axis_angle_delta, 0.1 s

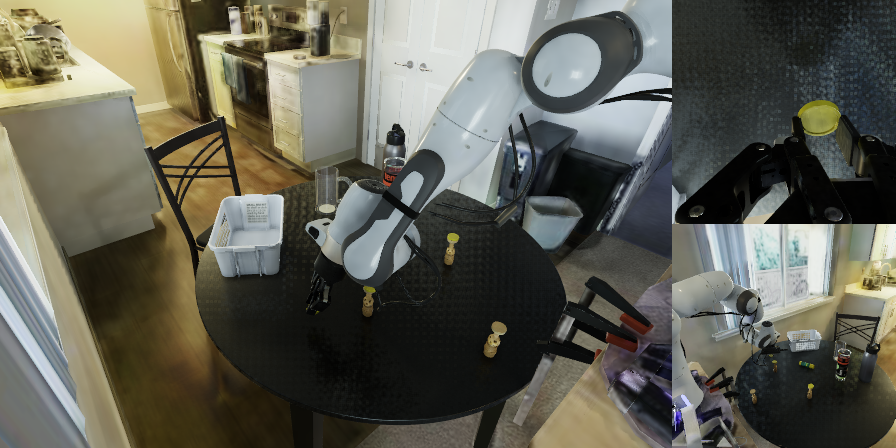R 633 312 61, 23 29 -93, -81 59 -2, 31. Camera 90 678 722, 65 -52 -55, -63 -78 1

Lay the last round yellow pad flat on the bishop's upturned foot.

position: -4.3 -3.0 3.2; rotation: -0.17 0.27 0.95 6.3; gripper: 0.0
